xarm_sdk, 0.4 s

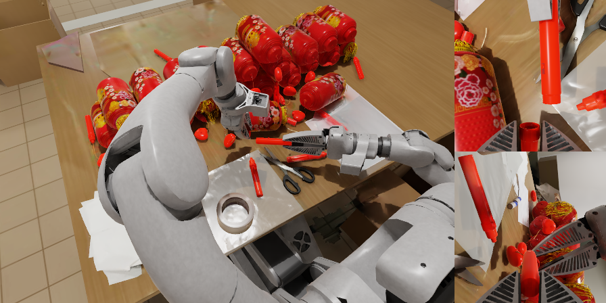R 371 -148 97, 73 65 -20, 21 6 98, 20. L 477 -76 85, 3 -36 -93, -66 69 -29, 23. Camera 55 287 749, 48 -33 -81, -56 -83 0
right.set_servo_cartesian([370.9, -148.2, 97.4, 101.5, -5.3, 130.8])
right.set_gripper_position(140)
left.set_servo_cartesian([476.8, -76.1, 84.7, -162.7, -12.4, -140.4])
left.set_gripper_position(163)

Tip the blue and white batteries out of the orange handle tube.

right.set_servo_cartesian([378.4, -152.9, 96.6, 101.0, -6.3, 129.8])
right.set_gripper_position(0)
left.set_servo_cartesian([476.8, -76.1, 84.6, -162.6, -12.3, -140.4])
left.set_gripper_position(0)
